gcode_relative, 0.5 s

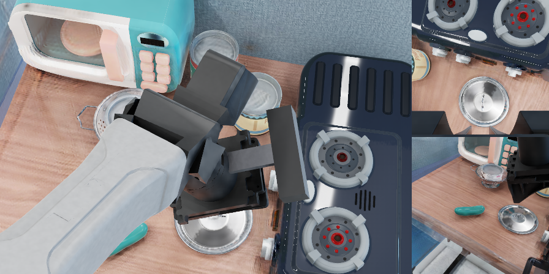R 288 -88 75, 24 -26 -93, -94 -31 -15, 23. Camera -11 -161 793, 47 10 -88, 21 -98 0

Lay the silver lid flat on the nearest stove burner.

G91 G1 X3.9 Y-6.0 Z0.0 A1.1 B0.5 C-1.2 S23.9
